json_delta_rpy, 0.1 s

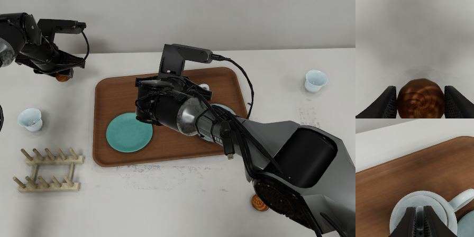R 485 -5 109, 72 -20 -67, -27 -96 0, 7. L 576 303 59, 34 -3 -94, -10 -99 0, 38. Camera 11 -3 672, 56 1 -83, -1 -100 -2

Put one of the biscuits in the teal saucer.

{"right": {"position": {"x": 0.1, "y": 0.6, "z": 0.2}, "rotation": {"roll": 0.2, "pitch": -0.2, "yaw": 0.0}, "grip": 0.01}, "left": {"grip": 0.33}}
